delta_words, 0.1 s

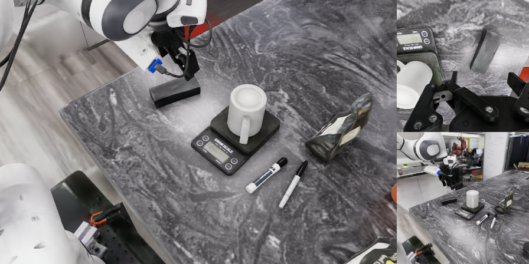R -49 642 631, 13 98 15, -64 -3 76, 87. Camera 779, 0 82 57, 100 0 0

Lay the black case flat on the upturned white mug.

R left 4 down 28 away 19 tipnear 6 cw 9 tipleft 4
